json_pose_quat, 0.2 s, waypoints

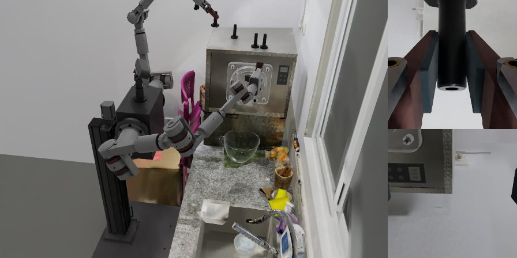R 636 102 873, 18 98 -5, 0 5 100, 77. L 379 391 1037, 69 14 -71, -20 98 0, 16. Base. Head 24 24. Camera 571 -1527 1631, -13 81 -56, 99 16 0
{"right": {"position": [0.636, 0.102, 0.873], "rotation": [0.066, 0.061, 0.721, 0.687], "gripper": 0.077}, "left": {"position": [0.379, 0.391, 1.037], "rotation": [0.382, -0.092, 0.919, 0.038], "gripper": 0.016}, "base": [0.000, 0.000, 0.000], "head": [0.419, 0.420]}

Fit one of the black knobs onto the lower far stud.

{"right": {"position": [0.644, 0.103, 0.888], "rotation": [0.064, 0.057, 0.705, 0.704], "gripper": 0.078}, "left": {"rotation": [0.382, -0.093, 0.919, 0.038], "gripper": 0.000}, "head": [0.418, 0.421]}
